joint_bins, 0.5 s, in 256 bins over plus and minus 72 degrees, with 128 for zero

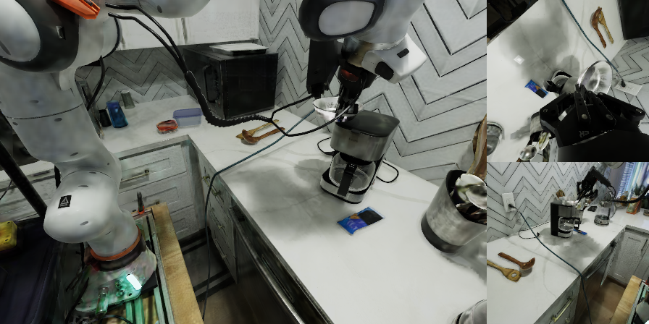R joints -10 0 -14 -97 29 105 10, 599 -140 301, 30 36 -88, 58 67 47, 10. Camera 147 -484 516, 37 73 -58, 89 -46 -2

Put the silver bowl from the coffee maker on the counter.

128 109 131 106 125 133 130 1
